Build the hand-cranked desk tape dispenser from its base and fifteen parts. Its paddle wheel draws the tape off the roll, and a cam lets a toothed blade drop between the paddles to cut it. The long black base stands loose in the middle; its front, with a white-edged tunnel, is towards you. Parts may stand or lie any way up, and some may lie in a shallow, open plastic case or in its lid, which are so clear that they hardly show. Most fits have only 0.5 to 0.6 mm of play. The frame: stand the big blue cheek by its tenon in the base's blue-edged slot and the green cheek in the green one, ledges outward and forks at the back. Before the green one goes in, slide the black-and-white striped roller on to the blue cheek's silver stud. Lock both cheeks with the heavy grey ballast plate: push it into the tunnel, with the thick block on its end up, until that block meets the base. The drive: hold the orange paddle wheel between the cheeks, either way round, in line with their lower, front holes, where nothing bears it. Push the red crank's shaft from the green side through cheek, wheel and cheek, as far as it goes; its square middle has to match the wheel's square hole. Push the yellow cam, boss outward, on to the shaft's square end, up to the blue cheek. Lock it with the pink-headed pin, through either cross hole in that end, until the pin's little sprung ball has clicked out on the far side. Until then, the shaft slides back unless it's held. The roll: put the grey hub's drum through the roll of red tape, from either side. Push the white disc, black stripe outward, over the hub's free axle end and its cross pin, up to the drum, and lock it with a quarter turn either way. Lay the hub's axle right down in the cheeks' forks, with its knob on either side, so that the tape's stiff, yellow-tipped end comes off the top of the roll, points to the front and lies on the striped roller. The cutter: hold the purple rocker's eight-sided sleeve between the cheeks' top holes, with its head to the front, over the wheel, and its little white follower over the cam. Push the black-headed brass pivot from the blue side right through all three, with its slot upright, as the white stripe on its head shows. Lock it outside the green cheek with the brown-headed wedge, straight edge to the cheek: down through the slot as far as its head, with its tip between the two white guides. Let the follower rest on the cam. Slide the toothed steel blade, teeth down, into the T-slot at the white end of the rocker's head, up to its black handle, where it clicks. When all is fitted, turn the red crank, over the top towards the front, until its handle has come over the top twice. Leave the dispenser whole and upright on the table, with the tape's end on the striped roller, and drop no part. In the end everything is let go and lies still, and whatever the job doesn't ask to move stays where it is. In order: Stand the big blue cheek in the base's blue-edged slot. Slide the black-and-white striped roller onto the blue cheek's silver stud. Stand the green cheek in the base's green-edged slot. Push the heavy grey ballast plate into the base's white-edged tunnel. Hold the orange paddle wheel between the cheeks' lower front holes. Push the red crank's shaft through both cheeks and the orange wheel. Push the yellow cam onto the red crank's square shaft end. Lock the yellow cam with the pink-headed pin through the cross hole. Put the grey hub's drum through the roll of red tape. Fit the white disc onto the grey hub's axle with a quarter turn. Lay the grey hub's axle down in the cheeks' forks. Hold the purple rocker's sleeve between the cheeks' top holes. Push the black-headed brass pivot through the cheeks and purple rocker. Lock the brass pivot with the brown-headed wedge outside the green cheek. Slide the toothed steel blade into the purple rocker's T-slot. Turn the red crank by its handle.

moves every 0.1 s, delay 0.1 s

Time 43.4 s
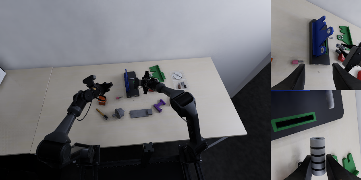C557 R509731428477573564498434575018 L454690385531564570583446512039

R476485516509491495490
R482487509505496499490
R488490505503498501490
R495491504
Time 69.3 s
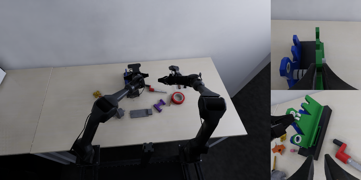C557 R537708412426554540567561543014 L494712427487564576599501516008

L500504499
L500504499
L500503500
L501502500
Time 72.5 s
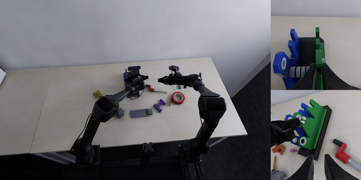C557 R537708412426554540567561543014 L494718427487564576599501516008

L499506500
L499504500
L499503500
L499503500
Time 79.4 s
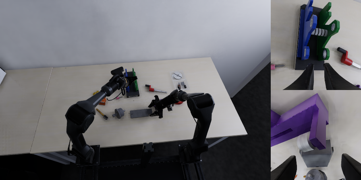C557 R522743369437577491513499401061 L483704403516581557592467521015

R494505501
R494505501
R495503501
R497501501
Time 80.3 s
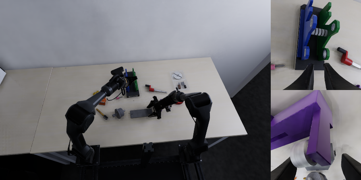C557 R520745369437577491513499401061 L483704403516581557592467521015

R500499501500500501460
R500500500500500501460
R500500500500500500461
R500500500500500500461
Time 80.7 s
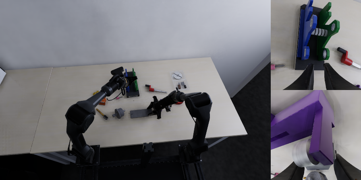C557 R520745369437577491513500401040 L483704403516581557592467521015

R500500500500500500461
hold
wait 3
R500491500 L494519499490502501492
R500481499 L488538499481504502492
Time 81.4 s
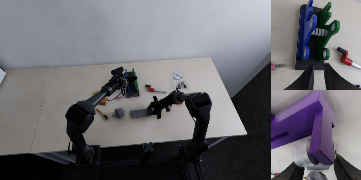C557 R520745369437577491513500401040 L483705403517581556592467521010

R498467502502498500490 L487555494469510498500
R494452506505495501490 L489562489462515493500
R488437512516486501490 L499553488464520483500
R483428516525477500490 L508542489469523474500
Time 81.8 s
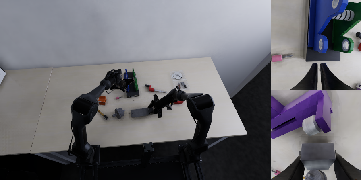C557 R520737371440579493517504402040 L478724402527594520592468522004

R483432515532470497490 L512533494480520472500
R485439513535467494490 L512529498488516473500
R487449510537465491490 L509527499495509482500
R488454510537464490490 L507525499498505490500
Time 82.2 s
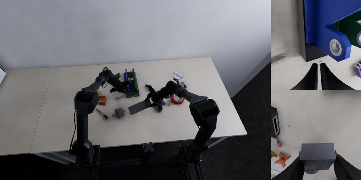C557 R516722376446584500551533420040 L481736402555584498583446515004

R488458509537464489490 L505514497499503496500
R488459509537464489490 L503507497
R487461508537463488490 L502502497
R487462508537463488490 L502500497
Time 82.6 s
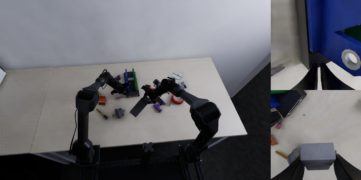C557 R513715377455589508582544464040 L481740403557582497582444513004

R487464508536463487490 L502500496
R486465509536463487490 L502500496
R485466509536463487490 L502500496
R485466509536462486490 L501500497
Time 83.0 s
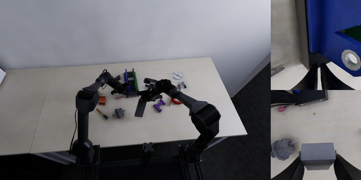C557 R510712376464592515593535511040 L481740402557582497581443513004

R484467508535461486490 L501500498
R484469507534461485490
R484471506533461485490
R483473505532460484490
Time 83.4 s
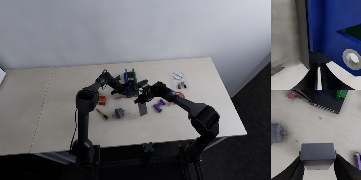C557 R507711375472592527577505563040 L481740402558582496581443513004

R483475505531460483490
R483477503530459482490
R483481501529459481490
R484486500528459480490
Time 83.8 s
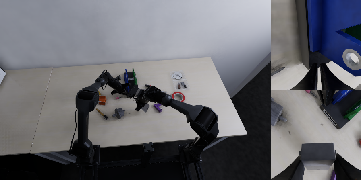C557 R503710373478590537538473588040 L481740402558582496581443513004

R484490499526458479490
R484493498525458478490
R484496498524458476490
R484499497524458475490
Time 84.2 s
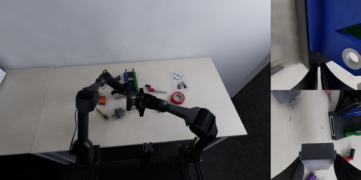C557 R501712370482588544493454588040 L481740402558582496581443513004

R485502496522458475490
R486504496521458474490
R486507495520458473490
R487509495520458473490
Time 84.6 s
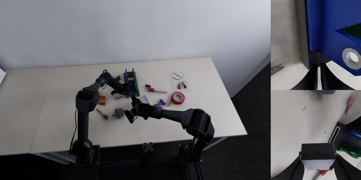C557 R499720366488584553436453561040 L481740402558582496581443513004

R488513495518458472490
R489517496517459471490
R491523498516460471490
R494528499515461471490
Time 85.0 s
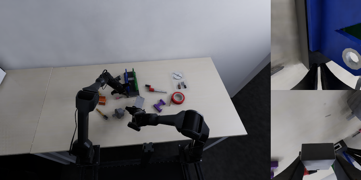C557 R498730363491580559405475519040 L481740402558582496581443513004

R495530504511467476490
R495531509508474482490
R492517517506484491490
R491504525505491497490
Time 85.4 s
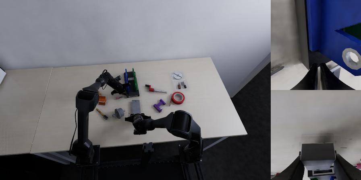C557 R499744362491580560401499487040 L481740402558582496581443513004

R492492523505496500490
R492490517504498502490
R493490510503498502490
R494490508503498502490
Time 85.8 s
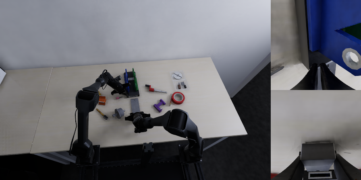C557 R498745365491579561401500485040 L481740402558582496581443513004

R494490508503498502490
R494490508503498502490
R494490507503499502490
R495491505503500501490
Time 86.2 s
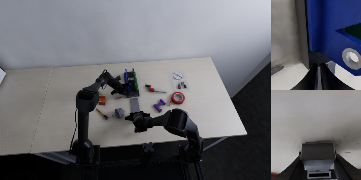C557 R498745366490579561401499484040 L481740402558582496581443513004

R496492504
R499494503
R501496502
R502497501
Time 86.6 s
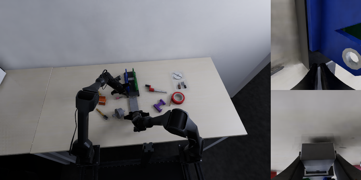C557 R496744367489578562401499484040 L481740402558582496581443513004

R501498500
hold
hold
hold
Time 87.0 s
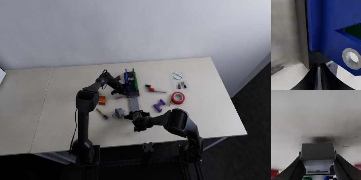C557 R497743368490577563401500484040 L481740402558582496581443513004

hold
R500499500499500500490 L500501500
R501499502 L500503500
R501499502 L500505500
R501500503 L501506500
R501500504 L501507501
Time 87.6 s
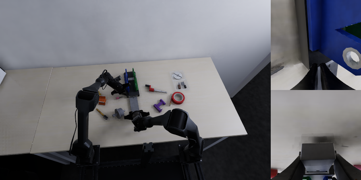C557 R497743368490577562401501483040 L482740401558581496581443513004

R501500505 L500508502
R501501504 L500508502
R500501502 L500507502
R500501501 L500506502
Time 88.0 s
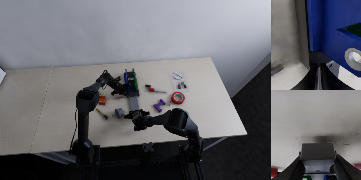C557 R497743369490577563401500483040 L482741401558581495581443513004

R500502501 L500505502
R501502501 L500505502
R501502501 L499504501
L499503501
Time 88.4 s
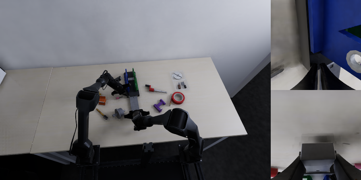C557 R497743369490577563401500484040 L482742401558581496581443513004

L499503500
L499503500
L499502500
L499502500
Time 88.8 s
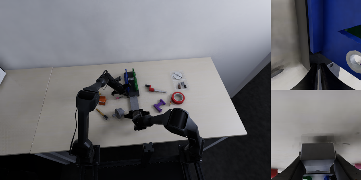C557 R497743369489578562401500484040 L482742402558581496581443513004

L499502500
L499502500
L499502500
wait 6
R500501500499500499490 L499502501
R501501501 L498503501
L498503501
L498502500
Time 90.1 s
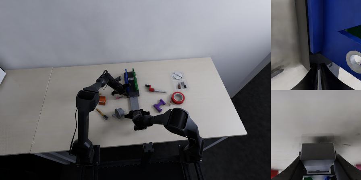C557 R497743369490578561401500485040 L482742402558581496581443513004

R498500502 L499502500
R498500503 L499503500
R498500504 L499503500
R499500504 L499503500
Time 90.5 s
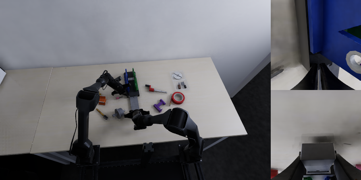C557 R497743370490578562401500484040 L482742402558581496581443513004

R499500504 L499502500
R499500504 L499502500
R499501504 L499502500
R499500505 L499502500
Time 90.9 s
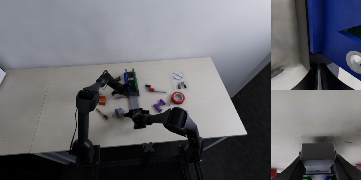C557 R496743371490578562401500484040 L482742402558581496581443513004

R500500503 L499502500
R500501502 L499502500
L499502500
L499502500
